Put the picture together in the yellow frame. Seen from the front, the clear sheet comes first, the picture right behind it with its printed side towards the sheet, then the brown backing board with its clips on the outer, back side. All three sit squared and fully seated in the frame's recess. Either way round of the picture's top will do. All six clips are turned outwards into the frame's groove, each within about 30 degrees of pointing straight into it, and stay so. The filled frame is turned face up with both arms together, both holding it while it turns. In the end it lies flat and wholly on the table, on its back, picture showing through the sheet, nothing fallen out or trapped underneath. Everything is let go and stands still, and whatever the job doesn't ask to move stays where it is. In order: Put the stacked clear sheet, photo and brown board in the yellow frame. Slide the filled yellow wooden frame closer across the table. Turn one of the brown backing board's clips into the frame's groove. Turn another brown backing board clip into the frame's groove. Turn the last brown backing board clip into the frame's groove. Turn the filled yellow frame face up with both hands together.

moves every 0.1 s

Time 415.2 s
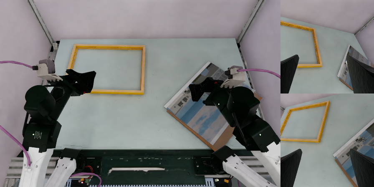C559 R552660355473522594590540517084 L448644360530499595583452473084

R502496513497502496491 L512505507497504497492
R504493526495503491491 L525510515493508495492
R505489535494504488493 L532513521491510493493
R508485541494504487490 L538515523490511492490
R509485540495503487490 L538511520492510491491
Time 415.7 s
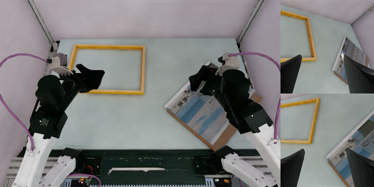C559 R554661366481534592595531508071 L457652366539510591579445472071

R511483540496502487492 L541506516494510489494
R508485527498501490500 L528499510498506491500
R510489528497500491490 L528500509497506491492
R512493530496501491490 L531503508496506492492
R517489538496502490493 L539505507495508491493
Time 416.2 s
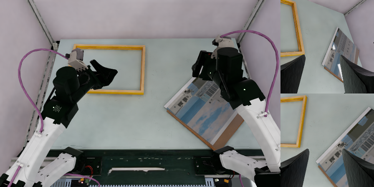C559 R557661379489545589598520502058 L470658371550518585571436472060

R512489531498501492500 L532503506497507492500
R513496530496500491491 L531505506496506492492
R516498529496500492491 L532504504496506492492
R520495538496501491493 L540508503495507492494
R516496531497500493500 L533506502496506494500
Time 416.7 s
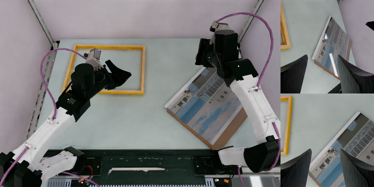C559 R562664393497553585599510497049 L484666372559524577565429472052

R516501529496500493492 L531507500496505494492
R518502528496499493492 L531506499496505493492
R523502534496500493494 L539510497494506493494
R519501528497500494500 L532509497495505494500
R520505526496499494492 L531511496494505494492
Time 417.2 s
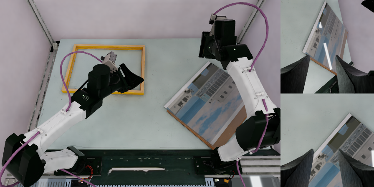C559 R569670404502561579600502495041 L496674371566530569561424475044

R520505526496499495492 L531508495495505494493
R525505532496499494494 L537511492494506493495
R522504526497500495500 L531510493495505495500
R522509523496499495493 L530510492495505495493
R522510521496499496493 L530509491495504494493
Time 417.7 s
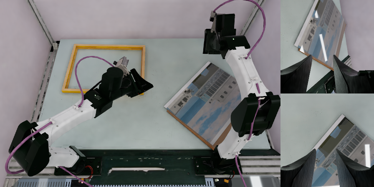C559 R576677413506567574600497495031 L507681368570535562557421479034

R527511527496499496494 L536513487494505494494
R524508522497500496500 L530511489495505495500
R524512521496499496493 L527512488495504496493
R524513519496499496493 L527512487495504495493
R528513523496499496495 L532515483494505495495
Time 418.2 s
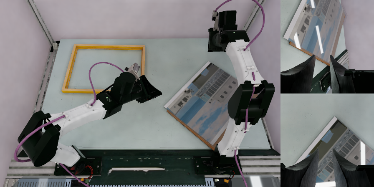C559 R584685422510572569600493494022 L518689363575539554555418483025

R525510519497499497500 L527513485495504496500
R526514516496499497493 L526515484494504497493
R526515515496498497493 L525513484494504496493
R529517519496498497495 L530516480494505496495
R525513515497499498500 L525513483495504497500
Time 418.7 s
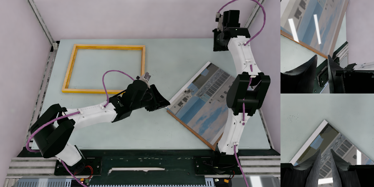C559 R594694429512577563599489494016 L528699355578544544554417488018

R526517512496499498494 L524513481495504497493
R526518510496498498494 L523512480495503496493
R530520514496498498500 L527516476494504496495
R526515512497499498500 L522513480495503497500
R526520509496499499500 L519516480494503498500
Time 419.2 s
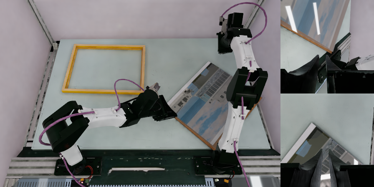C559 R603705432514581557599487494009 L536708346580549536555417491011

R525522506496498499500 L518516479494503497500
R527524508497498499500 L522519474494504497500
R524518507498498499500 L518517478495503498500
R523520507498499499500 L517520479495503498494
R520519509499498499500 L517520482495502498494
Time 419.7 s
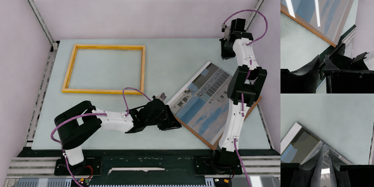C559 R611717433514585550599487495009 L542718338580552528556417495005

R517515510 L518519484496502497500
R515521509501498499491 L517524487497501498496
R513521508502499499491 L517520491498501497500
R510521508503499499500 L516515497499500495500
R507518506 L513506501500500495500
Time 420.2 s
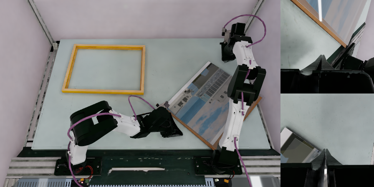C559 R614725434514586549599486495000 L545730333579556524558419499000

R506518505 L514501503501500494500
R506516505 L514498503502500494500
R506515504 L514499503502500494500
R506515503 L514500503502500495500
R506513503 L514497503502500495500
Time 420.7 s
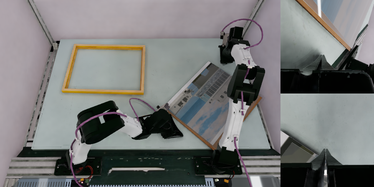C559 R614730434514586550599486496000 L546735333580555524557418499000

R506512504 L514497502502500495500
R506513503 L513499502501500497500
R505513503 L512502502
R505511502 L510502502
R505508502 L507502501
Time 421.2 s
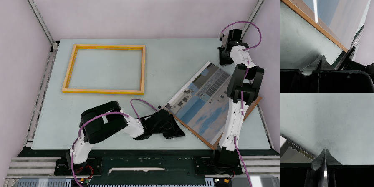C559 R614733435514585550599486496000 L549735334582552524554416499000

R505505502 L506502501
R505504501 L505502500
R505504501 L505502501
R505504501 L505502500
R505503501 L505502500
R505503501 L505502500
R505503501 L505502500
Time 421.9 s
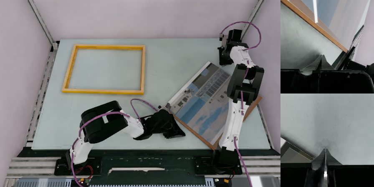C559 R614733435515585550599486496000 L549735334582552524554416499000

R505503501 L505502500
R505503501 L504502500
R504503501 L501502500
R503502501 L499502500
L499503500
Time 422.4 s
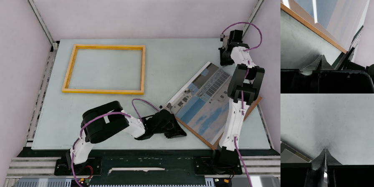C559 R615734435514585550599486496000 L550735334582551524553415499000

L499502500
L499502500
L499503500
L499502500
L499502500
L498502500
L498502500
R497503496498500501500 L502510503500500503500
R494506492496500501500 L506518506500500504500
R486511484491499504500 L506521510500498505500
R477516475486499506500 L501523513501497507500
R472517470483498508500 L496521515501495508500
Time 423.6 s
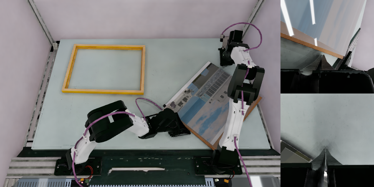C559 R615735434513586549599487497000 L556735337583549525551414498000

R470517466481499509500 L496519517501495507500
R457522465480498510500 L502519509501496508500
R447527466480499510500 L508519504502497508500
R452526470483499509500 L505520503502497508500
R447525473484499509500 L507521501502497508500
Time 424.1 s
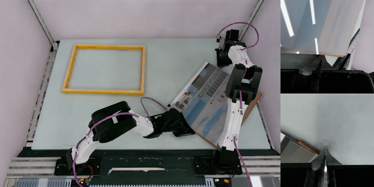C559 R609735433511588546599489498000 L561735336584549524551414497000

R443525472483499510500 L509522500502498508500
R438525471483499510500 L514523498501499509500
R434524469482499510500 L516524498502499509500
R433524466481500510500 L516526501502498510500
R435524463480500510500 L515527504502497510500
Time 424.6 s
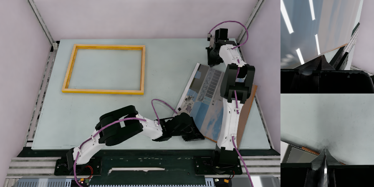C559 R596734435507588547600492500000 L572735329585549519550414494000

R438524459479501510500 L515528508502496511500
R440524456477501509500 L515530511502495511500
R441523452476498508500 L514531515502495512500
R441523449475496506500 L514533518502494512500
R454524450475497505500 L503533520502493512500
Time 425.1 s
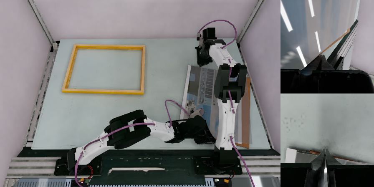C559 R580734435502589546600496503000 L586734325586548516550414491000

R469518461481498504500 L494522512501496509500
R483511473487500503500 L486512503500499507500
R491506482492501502500 L486504496499501505500
R491493485492502502500 L472498494499501505500
R492480488492501502500 L458492493499501505500
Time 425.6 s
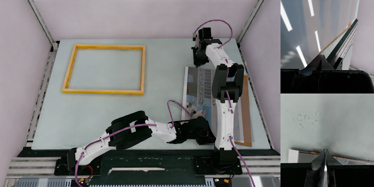C559 R577733434501590544600497505000 L585735323586549515551414491000

R492474488492501502500 L454488494499500505500
R493471492494501502500 L454481496500501503500
R494473492495501501500 L456475498
R495476492495501501500 L455469498
R503485482493502501500 L464468516501501499514
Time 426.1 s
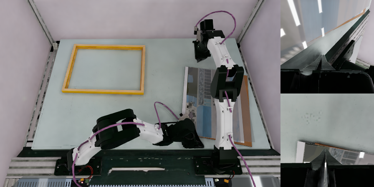C559 R576723435500591542600498505000 L567734320581557514558419493000

R511493472492503501500 L475466532500503498507
R514497468492503501500 L485467539499504497506
R522492463493503501500 L484472542499505499500
R530477468498504501500 L488469537499506499505
R533469471501504500500 L490466534499507498506
